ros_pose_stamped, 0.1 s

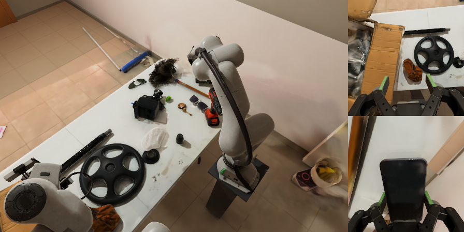R 492 -763 22, 1 0 -100, 61 -80 0, 87. L 347 364 396, 46 2 -89, 0 -100 -2, 90. Camera -98 266 1125, 40 -45 -80, -75 -66 0
right_pose: {position: {x: 0.4920, y: -0.7632, z: 0.0219}, orientation: {x: 0.948, y: 0.319, z: 0.002, w: 0.001}}
right_gripper: {position: 0.0869}
left_pose: {position: {x: 0.3471, y: 0.3637, z: 0.3965}, orientation: {x: -0.971, y: 0.002, z: -0.237, w: 0.009}}
left_gripper: {position: 0.0904}

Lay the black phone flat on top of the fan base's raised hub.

right_pose: {position: {x: 0.4895, y: -0.7598, z: 0.0613}, orientation: {x: 0.948, y: 0.318, z: 0.001, w: -0.001}}
right_gripper: {position: 0.0599}
